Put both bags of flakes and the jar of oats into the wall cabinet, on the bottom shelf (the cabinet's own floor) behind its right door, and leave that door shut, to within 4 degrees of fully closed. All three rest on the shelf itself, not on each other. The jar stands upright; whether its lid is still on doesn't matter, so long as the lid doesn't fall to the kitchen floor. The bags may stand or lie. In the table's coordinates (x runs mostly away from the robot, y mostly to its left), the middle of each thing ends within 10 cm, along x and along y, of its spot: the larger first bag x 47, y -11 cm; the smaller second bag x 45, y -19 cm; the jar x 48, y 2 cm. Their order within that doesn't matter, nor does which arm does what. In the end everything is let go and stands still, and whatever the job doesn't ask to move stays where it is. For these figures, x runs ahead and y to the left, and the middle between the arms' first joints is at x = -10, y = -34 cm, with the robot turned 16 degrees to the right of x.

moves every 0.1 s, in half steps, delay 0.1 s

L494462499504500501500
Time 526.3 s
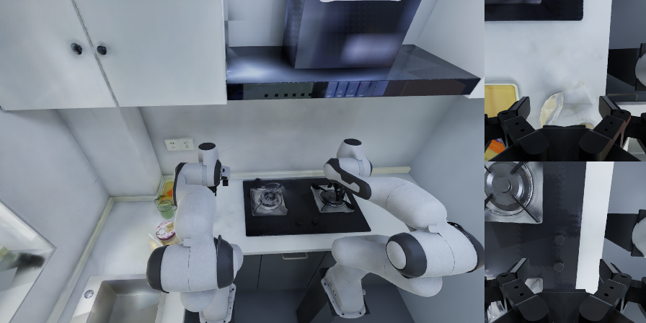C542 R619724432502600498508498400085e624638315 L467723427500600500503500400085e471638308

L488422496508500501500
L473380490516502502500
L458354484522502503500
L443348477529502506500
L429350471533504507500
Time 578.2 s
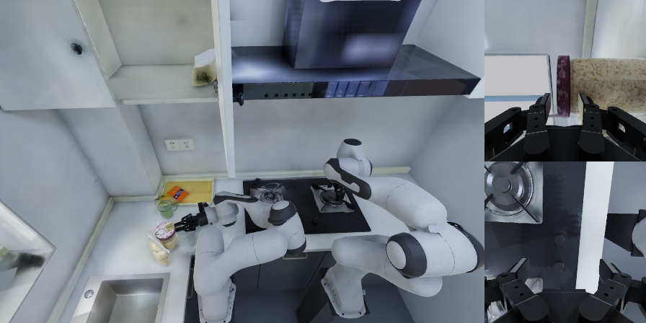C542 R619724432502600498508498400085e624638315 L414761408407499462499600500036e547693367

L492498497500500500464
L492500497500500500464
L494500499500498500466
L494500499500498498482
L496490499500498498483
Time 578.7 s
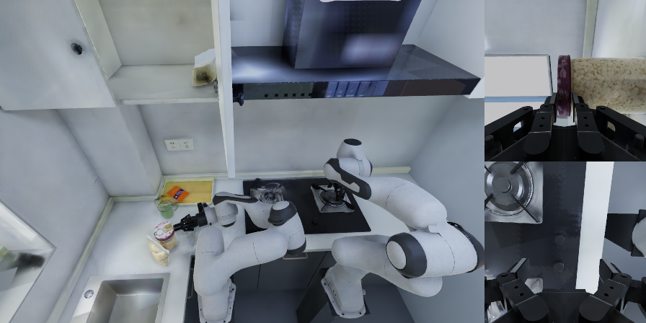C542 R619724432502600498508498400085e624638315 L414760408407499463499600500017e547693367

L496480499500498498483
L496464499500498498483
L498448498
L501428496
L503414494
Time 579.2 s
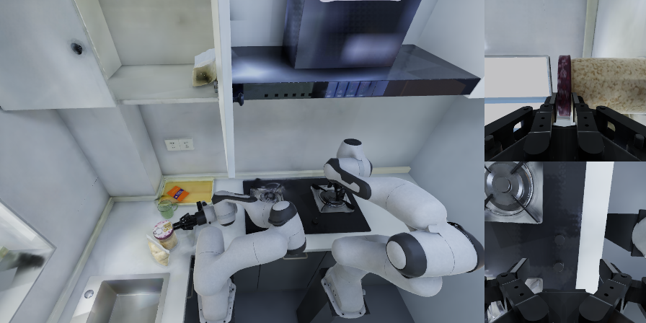C542 R619724432502600498508498400085e624638315 L413758409407501463501600500017e547692366

L507396495500500502490
L509384493
L513370494500500500490
L515362496498502500490e497458409
L516358500498504500490e496466406
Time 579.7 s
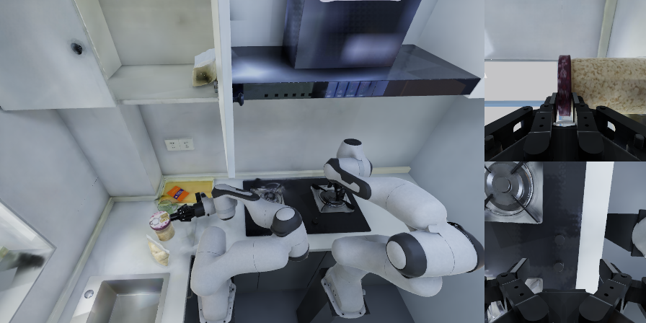C542 R619724432502600498508498400085e624638315 L412739412406500466499600501017e548688356

L516358504498506500490
L515356508498508502490
L514352514499508504490
L514346516499510506490
L514338518499512508490
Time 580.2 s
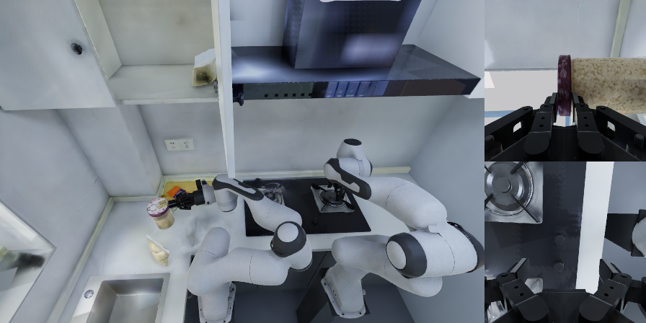C542 R619724432502600498508498400085e624638315 L415716415404504473504600500017e546683341

L512334518499516510490
L513332520501518510490
L512332516501520510490
L512332512501522510490
L511330506501524510490
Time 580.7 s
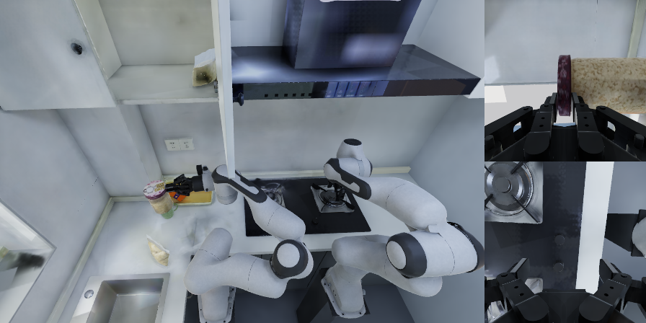C542 R619724432502600498508498400085e624638315 L416691420401504486504600499017e545682330

L512330502503526510490
L509330491503528510490
L509330483503530508490e477500434
L507334469503534508490e469496421
L504338460503538507490
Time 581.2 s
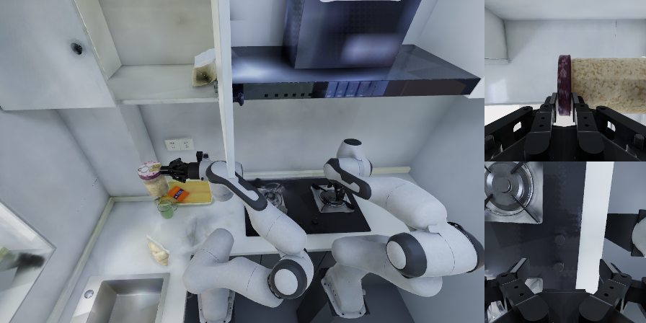C542 R619724432502600498508498400085e624638315 L417664421400502506502600499017e542683320

L501344450503542505490
L499348441503544505490
L498350431505546505490
L499352427505548505490e403498375
L501350425505550505490e378500365
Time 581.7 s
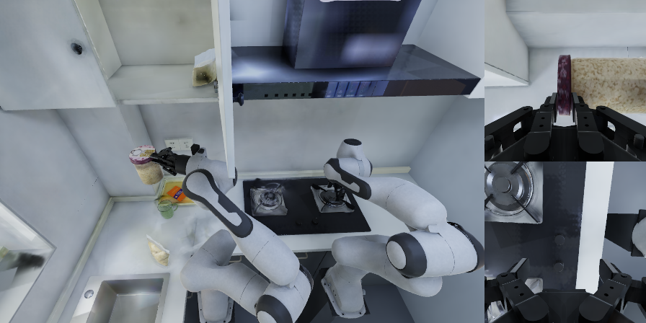C542 R619724432502600498508498400085e624638315 L416640413407503536502600498017e531681301

L503346428505550505490
L504338432505552505490
L504334434506550503490
L503332436506550501490
L505332438506550499490
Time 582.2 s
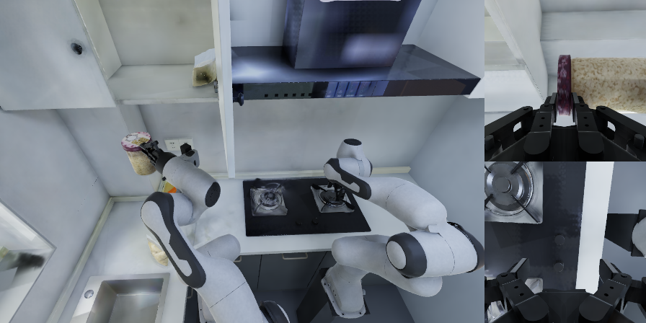C542 R619724432502600498508498400085e624638315 L416618403425501566499600498017e504683278

L508330447505550497490
L509330451505550497490
L510328461505548497490
L509326469505546497490
L507324483503542496490
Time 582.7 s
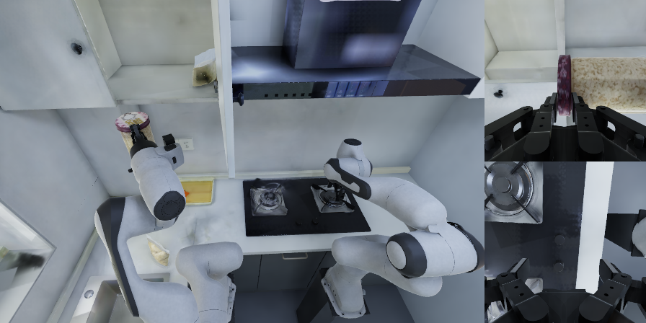C542 R619724432502600498508498400085e624638315 L419593394451500587499600499017e471683269

L505320497501538496490
L499358508501526496490e444404552
L501354518500522498490e460394563
L503348521500518498490
L499340520500516498490
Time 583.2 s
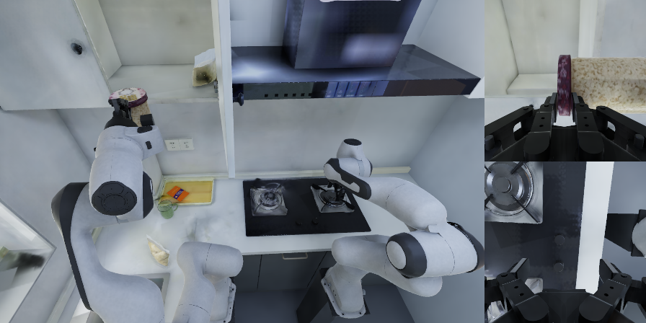C542 R619724432502600498508498400085e624638315 L421572392471500596499600500017e453675275

L501330520500516498490
L503340523500512498490
L502354525502510498490
L505388519502506498490
L504420513
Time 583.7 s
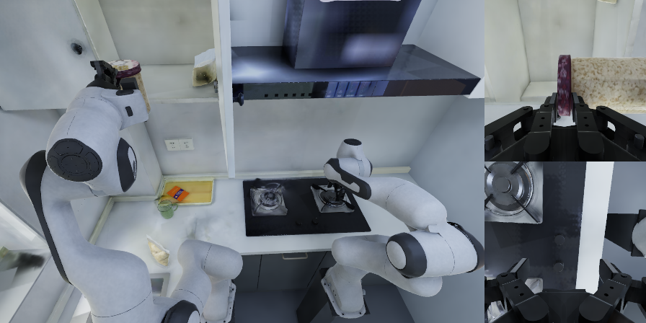C542 R619724432502600498508498400085e624638315 L420552395477501597499600499017e448661285

L503444505
L502458498
L503462494
L503464494
L501464494
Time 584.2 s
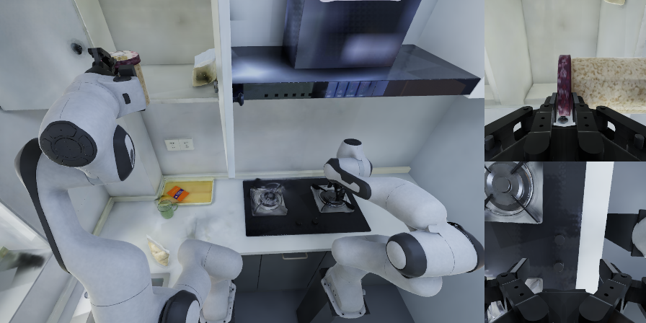C542 R619724432502600498508498400085e624638315 L421548397478501598499600498017e448656289

L499468494
L495474493
L495484491
L495494491
L497502493
